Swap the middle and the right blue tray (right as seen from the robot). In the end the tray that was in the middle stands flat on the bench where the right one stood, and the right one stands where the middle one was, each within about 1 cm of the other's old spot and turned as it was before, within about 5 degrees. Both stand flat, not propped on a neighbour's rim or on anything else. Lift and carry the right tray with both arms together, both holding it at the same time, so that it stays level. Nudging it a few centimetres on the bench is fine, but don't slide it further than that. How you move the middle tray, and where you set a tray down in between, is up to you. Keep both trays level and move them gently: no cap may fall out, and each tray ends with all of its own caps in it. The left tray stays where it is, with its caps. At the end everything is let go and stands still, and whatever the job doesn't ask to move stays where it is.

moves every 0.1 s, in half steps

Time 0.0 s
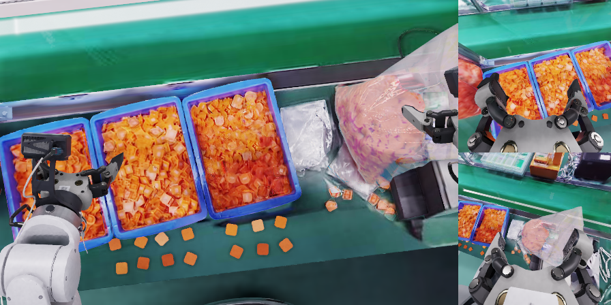C579 R580714313465556575592507538121e610724209 L434743302505560580600499495121e438735177

R492502497500498498460 L500500500500502502460
R484506494500494498460 L502502502498506502460
R465514484500488496460e530478477 L504502504497510506460
R452520479503486494460e537474472 L501502506497512508460
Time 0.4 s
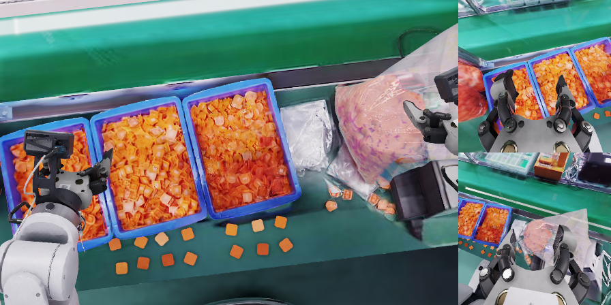C579 R575715311462556574590505543072e611723207 L435743302507561579599501490072e436734178

R445528472501482488460 L503504508495514508460
R439530472501480490471 L505506511495516508470
R437526471501480490486 L507506515495518510486
R435526471501480492500e519484490 L509508515495518510500
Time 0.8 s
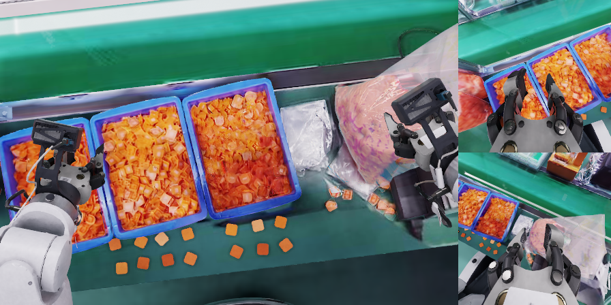C579 R564720306457558569584498554036e614721204 L436744305513564576597506478036e432734183

R435526471503480492500e521480492 L510508519495516510500
R439530470501480490500 L512510519495516510500
R437528469501480490500 L514510522495518510500
R435524471503480490500 L512510521495518510500
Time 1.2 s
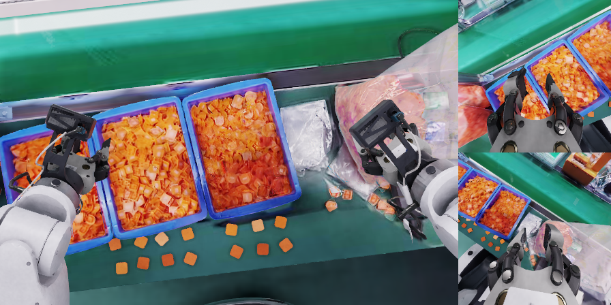C579 R553725301452560564576492565035e616719204 L439746309517568572593512466036e427733189

R435522471503480492500 L512510521495516510500e466488535
R435524471503480492500 L512510521495516510500e466486535
R435524471503480492500 L510510519495518510500
R433524471503480492500 L512510519495518510500
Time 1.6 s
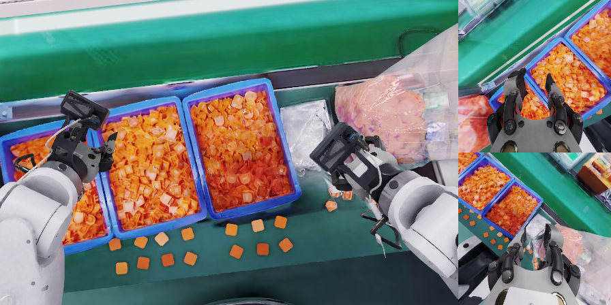C579 R543730297448562559567487573035e616719205 L441748312521571567588516456036e423731194

R433522471503480492500 L510510521495516510500
R433522471503480492500 L512510521493516509500
R433522471503480492500 L510512521493518509500e474480538
R435522471501480492500 L512512521495518508500e472480535
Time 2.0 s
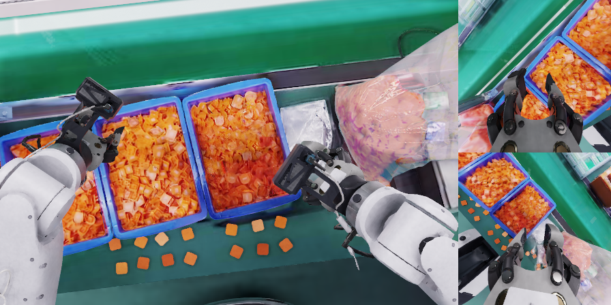C579 R530734292444564553556481581035e613722209 L444750316524575562581519445036e419728202

R435522471501480492500 L508514519495516510500
R434522473503480492500 L512512519495516510500
R433524471503480492500 L510512519495518510500
R435524471501480492500 L510514519495518510500
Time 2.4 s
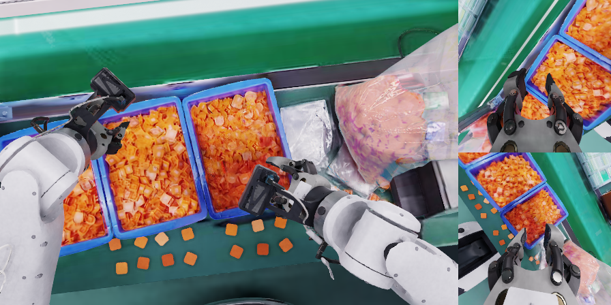C579 R517740287442567546542477588035e606725215 L446753320526579555571522434036e417724209

R435524471501480492500e471510531 L508516519495516510500
R434522473503480492500e471508531 L510516519495516508500e480474534
R434524473503480492500 L510516517495516508500e476470534
R434524473503480492500 L506516517495518512500
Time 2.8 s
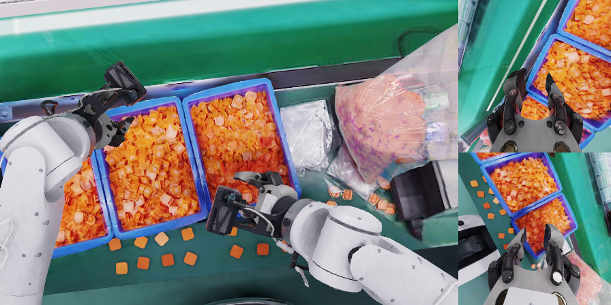C579 R505744282440570539528473592035e600727220 L448757324528583549562524425036e414720216

R435524471503480492500 L508516517495518510500
R435522471501480492500 L508516517495516510500
R435524471501480492500 L509518515495516510500e487470533
R434524473503480492500 L509518513495516508500e483466532
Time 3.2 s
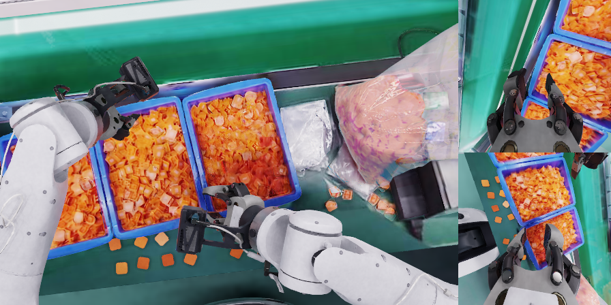C579 R493749277440573531514470595035e592729225 L451760327528586543551525417036e414716222

R437528471503480492500e461502530 L499518510495516512500
R438528474503480492500e461500532 L501516508495518510500
R440530476503480490500 L505514509495518510500
R438532476503482490500 L505512509495516510500e491464531
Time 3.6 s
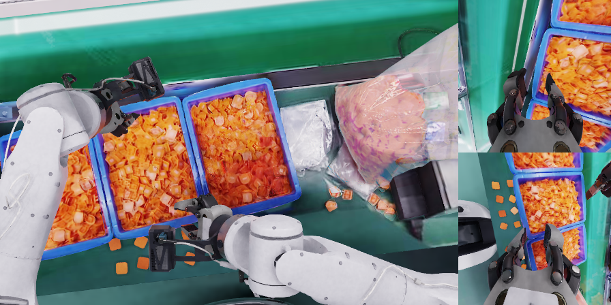C579 R482754273440576526501469595035e585730229 L451763328527589537540525412036e414712227

R444532476503482492500 L505510507495514508500e485460531
R452530477501484494500 L494508503495512510500
R463524484500488496500 L496508502495512508500
R479512492500492498500 L502504502498506504500
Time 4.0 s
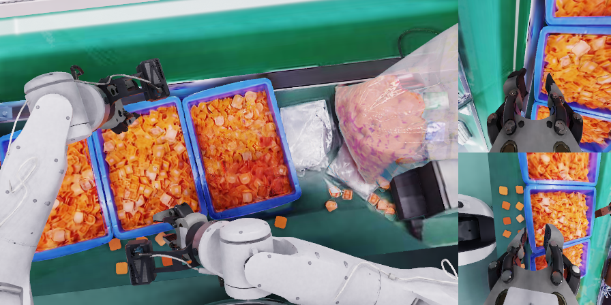C579 R473761270442579520489468594035e577730232 L452765329525592531529523407036e412706232

R484510494500494496500 L502504502500504502500e485472513
R483512492502492496500 L500504502500506504500e480466514
R481514490502492496500 L492504501497508508500
R485512492500494498500 L498504502498506504500
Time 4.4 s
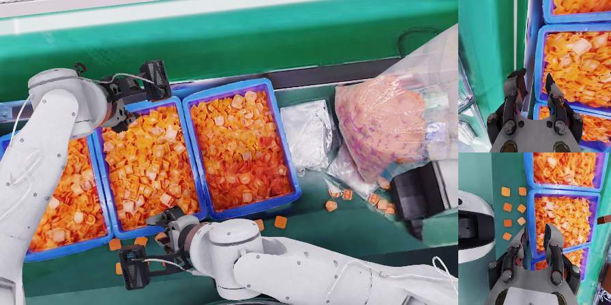C579 R470763269443580518484467593035e575730233 L452766329524592529525523406036e410701234

R488506495e495494514
R490506497500496498500e497492514 L500504500500502502500e489476511
R492506497 L500502500500504502500e487470513
R490508497500496498500 L494502501
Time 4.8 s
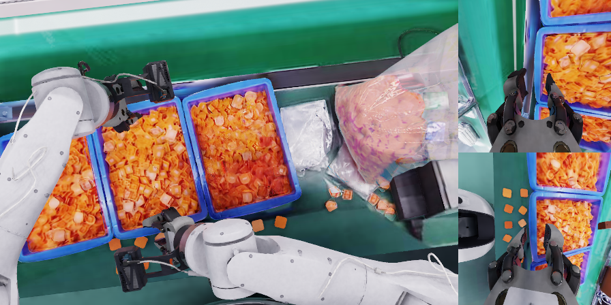C579 R468764268443581517481468593035e573729234 L453766329525593529523523405036e409698236

R490508495 L496504502498502502500
R492506497502496500500 L498504500
R494502497 Le495482508
Le493482505
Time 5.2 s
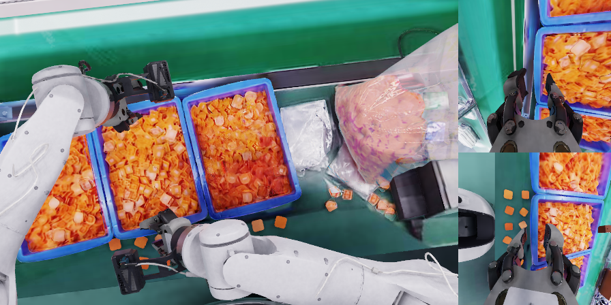C579 R467765268443581516480467592035e573729235 L453767329525593527522522405036e409696237

L496500502
hold
hold
hold
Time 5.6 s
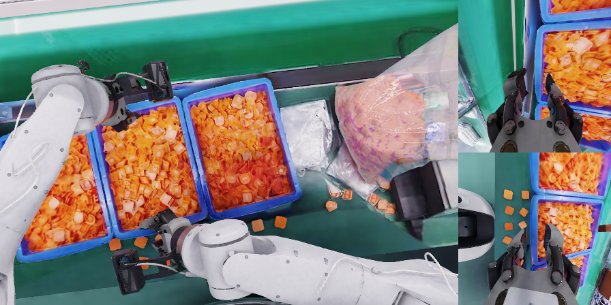C579 R467765268443581516479467592035e573729235 L452767329524593527522522405036e409696237

hold
hold
hold
hold
